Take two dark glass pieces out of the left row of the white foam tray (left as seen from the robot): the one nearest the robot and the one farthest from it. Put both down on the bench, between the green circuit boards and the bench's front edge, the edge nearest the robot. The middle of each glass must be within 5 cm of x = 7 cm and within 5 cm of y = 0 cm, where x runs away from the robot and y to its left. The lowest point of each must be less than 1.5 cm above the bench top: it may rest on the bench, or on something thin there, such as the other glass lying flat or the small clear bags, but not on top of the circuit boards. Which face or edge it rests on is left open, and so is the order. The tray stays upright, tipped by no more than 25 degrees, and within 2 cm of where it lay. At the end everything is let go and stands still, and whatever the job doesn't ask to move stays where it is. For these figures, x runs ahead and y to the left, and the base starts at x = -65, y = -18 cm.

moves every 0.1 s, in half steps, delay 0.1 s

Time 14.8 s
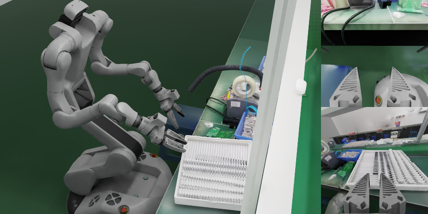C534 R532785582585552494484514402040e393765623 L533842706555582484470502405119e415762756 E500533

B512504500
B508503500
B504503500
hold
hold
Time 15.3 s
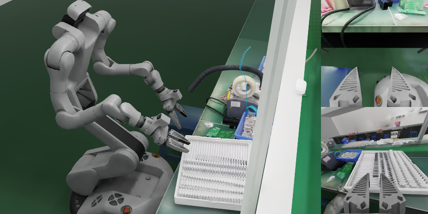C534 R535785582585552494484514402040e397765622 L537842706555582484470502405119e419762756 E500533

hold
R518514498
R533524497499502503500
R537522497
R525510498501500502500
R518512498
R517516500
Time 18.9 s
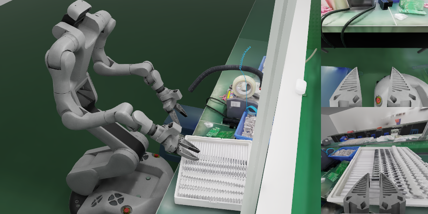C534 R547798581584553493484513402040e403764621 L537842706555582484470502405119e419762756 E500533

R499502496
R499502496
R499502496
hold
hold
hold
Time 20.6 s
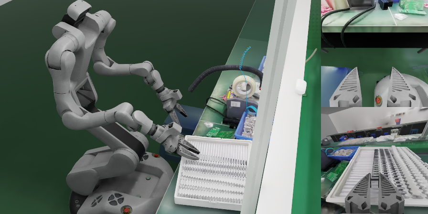C534 R547798581584554493483513402030e404763621 L537842706555582484470502405119e419762756 E500533

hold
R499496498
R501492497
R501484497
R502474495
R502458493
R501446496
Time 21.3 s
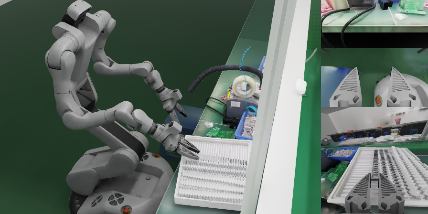C534 R547795580584554493483513402027e405763620 L537842706555582484470502405119e419762756 E500533

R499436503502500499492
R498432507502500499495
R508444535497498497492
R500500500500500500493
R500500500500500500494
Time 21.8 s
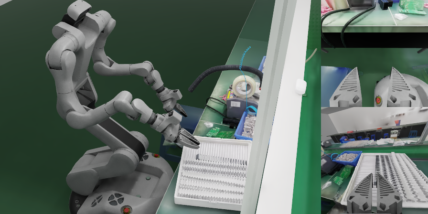C534 R547784582584554493484512402012e409762620 L537842706555582484470502405119e419762756 E500533

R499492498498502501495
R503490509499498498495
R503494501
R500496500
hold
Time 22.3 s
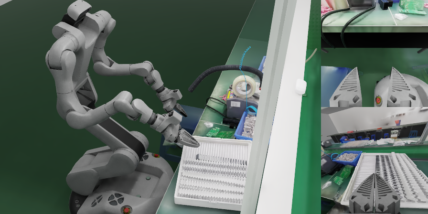C534 R547783582584554493484512402000e409762620 L537842706555582484470502405119e419762756 E500533

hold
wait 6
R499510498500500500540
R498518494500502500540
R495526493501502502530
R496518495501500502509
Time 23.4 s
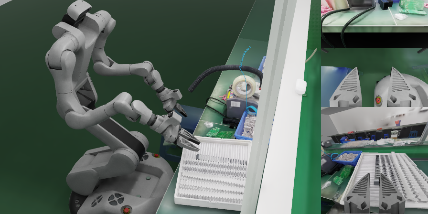C534 R546785582584553493484512402038e408762620 L537842706555582484470502405119e419762756 E500533

R496514495
R496514495
R496516495
R496514495
R496514495502502499500
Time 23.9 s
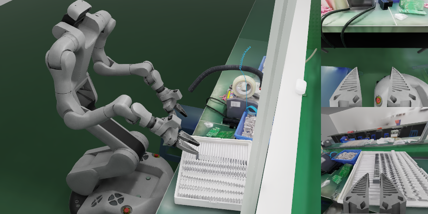C534 R546788581584554493484513402043e406763619 L537842706555582484470502405119e419762756 E500533

R498514494e487502488
R497514499e488500485
R496510495
R499508503
R499506504
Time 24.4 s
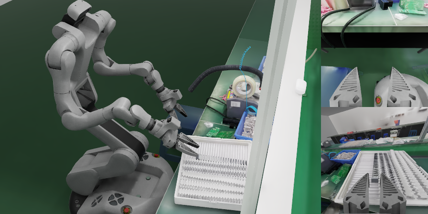C534 R545789580584553493483514402043e404763618 L537842706555582484470502405119e419762756 E500533

R499506504
R499506504
R501504502
hold
hold
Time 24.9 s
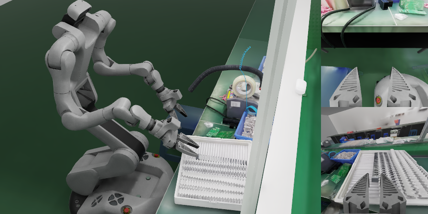C534 R545790580584553493483514402043e405763617 L537842706555582484470502405119e419762756 E500533

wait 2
R504506501501498510500
R509512501503496520500
R513510500504496524500
R515508499504498522500
R513508502502500512500
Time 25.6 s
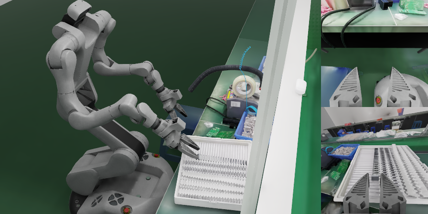C534 R547793581576564496483514402043e414760614 L537842706555582484470502405119e419762756 E500533

R508508493
R504508499e495496479
R503506497e492498477
R500506489
R501506497
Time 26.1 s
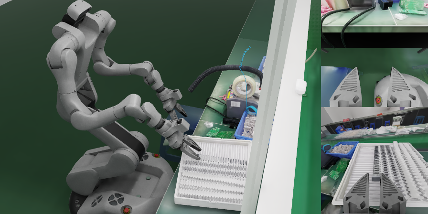C534 R548796581574567496483514402043e417758609 L537842706555582484470502405119e419762756 E500533

R503508501
R500510500
R499508498e494498483
R499506498e495498485
R497502492
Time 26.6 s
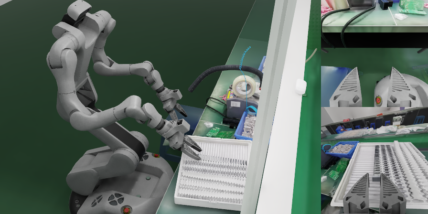C534 R549797581574567496483514402044e416758608 L537842706555582484470502405119e419762756 E500533

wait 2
R499502498
R499504496
R499504498
R499504498
R499504498e499498490
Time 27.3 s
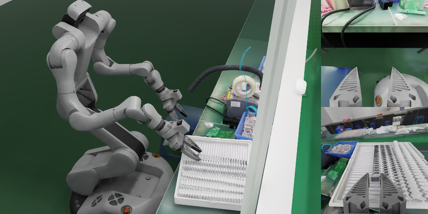C534 R549797581574567496483514402044e416758607 L537842706556582484470502405119e419762756 E500533

Re497498491
hold
hold
hold
R499500503500498500495
R499500503500498500495
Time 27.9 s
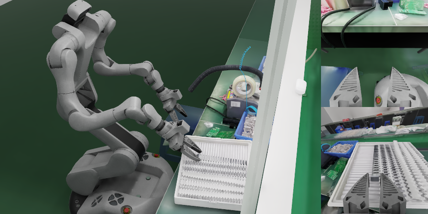C534 R549798581574567496483513402043e415757606 L537842706556582484470502405119e419762756 E500533

R500500500500500500492
R501500502500500500492
R501500502500500500492
R501500502500500500492
R501500504500500500492
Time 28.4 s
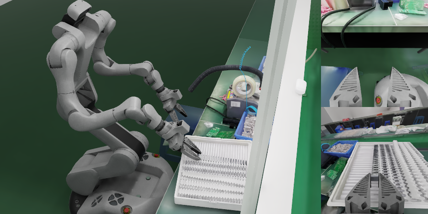C534 R548798580574567496483513402029e415757606 L537842706556582484470502405119e419762756 E500533

R501500502500500500492
R501498502500500500495
R501498502500500500506
hold
hold
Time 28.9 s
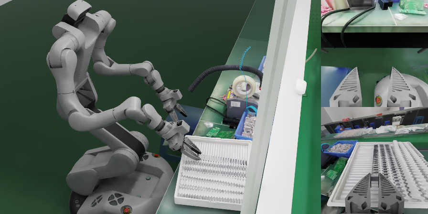C534 R548798580574567496482513402029e415757606 L537842706555582484470502405119e419762756 E500533

hold
hold
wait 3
R499494498
R499488498
R501480496
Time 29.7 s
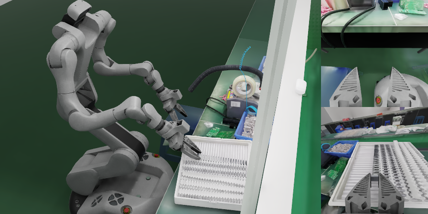C534 R548797581574567496483513402029e416757606 L537842706555582484470502405119e419762756 E500533

R499476490e505490479
R499464490e508488474
R498454482
R498444488
R499440498
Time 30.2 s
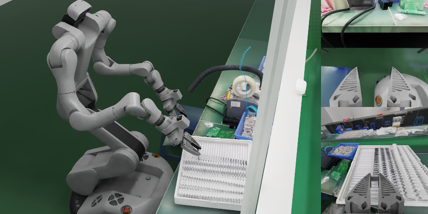C534 R548789581574567496483513402029e418755603 L537842706555582484470502405119e419762756 E500533

R507450525e517484477
R512466540494500500500e518490498
R516472552494500500500
R517480560
R518490570498500501500
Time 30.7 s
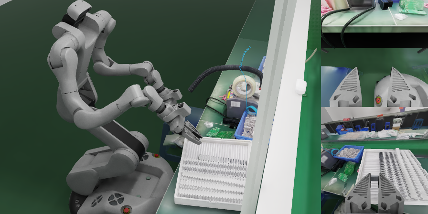C534 R550780590573568494483510402029e423753603 L537842706555582484470502405119e419762756 E500533

R517496572e511502526
R516500571498500501500e509502520
R517502560
R517500566
R518502568498502501500
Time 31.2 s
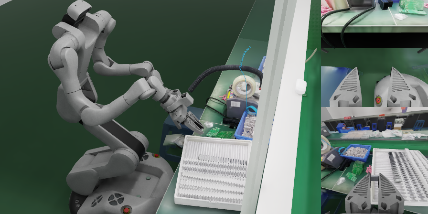C534 R553780609573568494484508402029e427754613 L537842706555582484470502405119e419762756 E500533

R518504564
R514510576
R513512572499500504500
R512512570e512488576
R513510578
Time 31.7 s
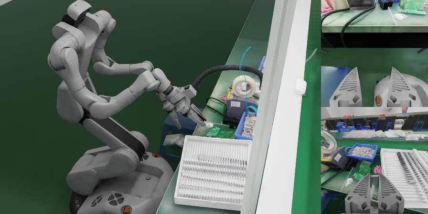C534 R558780625572569491483506402029e431753630 L537842706555582484470502405119e419762756 E500533

R513512572499500503500
R513512567
R514510569
R516514564499504503500
R516518562498504505500e509476550
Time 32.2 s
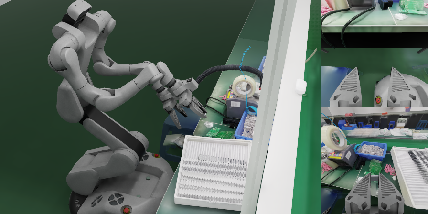C534 R561783644571570491483504401029e433749643 L537842706555582484470502405119e419762756 E500533

R515518567498502505500
R513534555500500511500
R511552543502500516500
R511552532502502518500
R510554518502502518500
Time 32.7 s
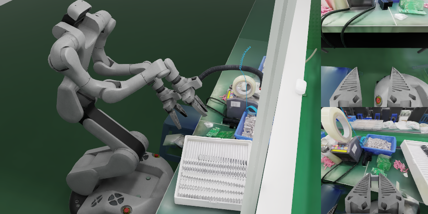C534 R563792659563577491484502401029e438742652 L537842706555582484470502405119e419762756 E500533

R507552508502502518500
R506546500501502515500
R506536500500502513500
R505526496499502509500
R504518494500502506500
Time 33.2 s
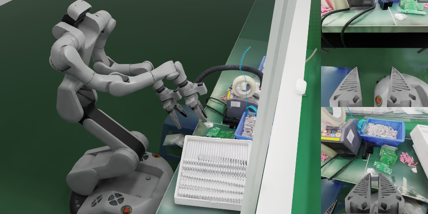C534 R564804663552585492483501401029e446733653 L537842706555582484470502405119e419762756 E500533

R504520492502502506500
R504518492502502506500
R504514492
R502510495499502503500
R502512495499502504500
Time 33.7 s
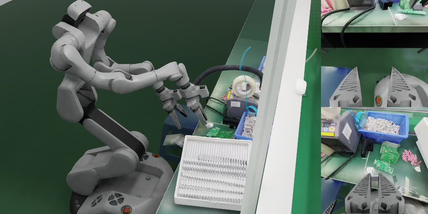C534 R564808662548587493483501401029e449729652 L537842706555582484470502405119e419762756 E500533

R502510495e516490484
R504508492501502502500e512494481
R505512483
R502506489
R501504496
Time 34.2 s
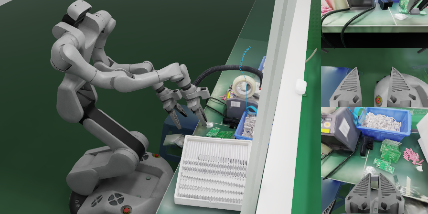C534 R564810663546589493483501401029e452727650 L537842706555582484470502405119e419762756 E500533

R501504496
R501504496
R501504496
R501502496
R501502496
hold
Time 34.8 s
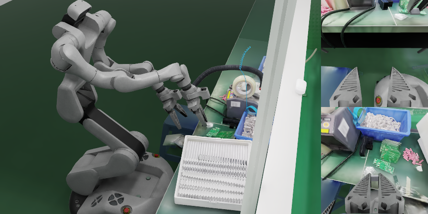C534 R565811662546589493483501402029e452727650 L537842706555582484470502405119e419762756 E500533

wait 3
R500504500
R500508500
R499508498
R501506496
R501506496
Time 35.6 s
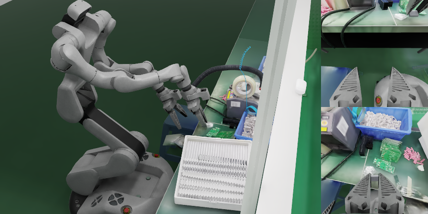C534 R565812662546589493482501402029e452727650 L537842706555582484470502405119e419762756 E500533

R499510496
R499510498
R499510498e507496489
R499508498e507498489
R500500500
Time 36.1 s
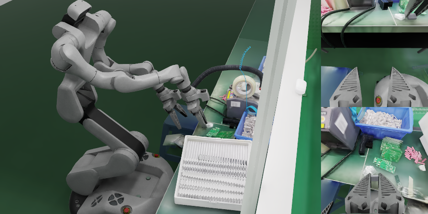C534 R565814662546588493483501402029e451728649 L537842706555582484470502405119e419762756 E500533

R500500500
hold
R498498501
R498496501
R499496503
